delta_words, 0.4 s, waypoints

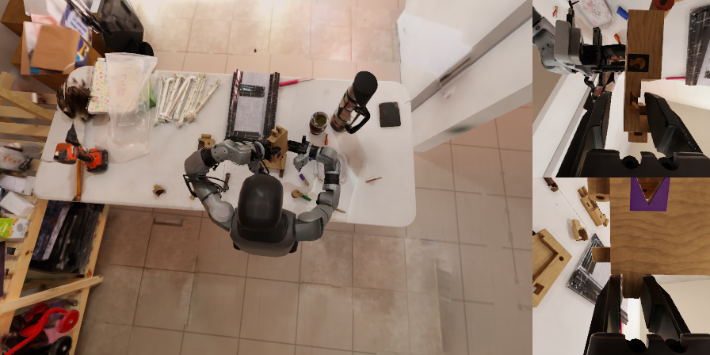R 73 846 322, -90 25 36, -8 -90 42, 16. L 24 759 281, 60 68 41, -76 34 56, 34. Camera 1044, -1 98 21, 100 1 0

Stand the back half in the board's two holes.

R right 0 tipaway 0 close 15 L right 3 down 7 away 3 tipaway 0 close 3
